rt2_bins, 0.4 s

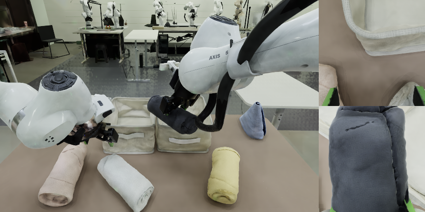R 457 -69 206, 28 30 -91, 59 -81 -8, 68. L 424 191 103, 47 1 -88, -9 -99 -6, 87. Camera -111 -30 556, 87 1 -49, 2 -100 1

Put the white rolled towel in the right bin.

0 213 118 125 141 136 41 173 92 93 133 123 135 207 0
